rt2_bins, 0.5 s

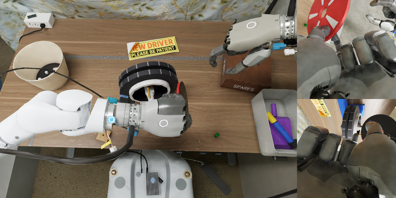R 469 -205 363, -3 14 -99, -51 -86 -11, 30, tips -37 -153 234, -33 -192 234, -9 -152 134, 12 -153 130, 32 -156 123. L 350 -85 308, 62 -44 -66, -17 -89 43, 5, tips -47 161 223, -48 175 224, -23 155 128, -2 156 126, 18 165 120. Camera 163 4 823, 41 0 -91, 0 -100 0

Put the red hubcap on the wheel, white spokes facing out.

0 124 105 85 138 135 109 157 127 129 128 127 126 128 128 128 128 128 128 128 128 128 128 121 135 122 113 151 153 255 128 128 128 128 128 128 128 128 128 128 128 128 128 128 128
